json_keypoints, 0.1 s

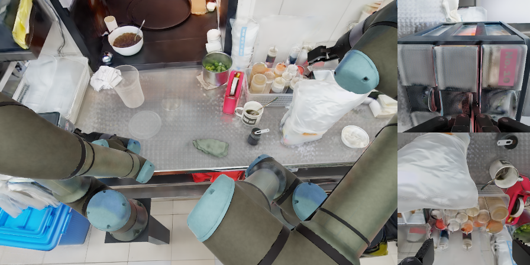R 372 -368 420, 50 0 -87, 1 100 0, 88. L 330 569 100, 31 94 -14, 4 13 99, 6. Camera -140 19 920, 49 1 -87, -3 -100 -2
{"right": {"points": [312.9, -367.6, 523.7, 372.2, -421.4, 419.3, 372.8, -313.8, 419.7]}, "left": {"points": [292.7, 456.0, 116.1, 330.3, 570.6, 112.3, 329.2, 567.3, 87.0]}}

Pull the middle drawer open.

{"left": {"points": [293.3, 441.5, 115.7, 330.7, 555.7, 108.8, 329.8, 553.1, 89.0]}}
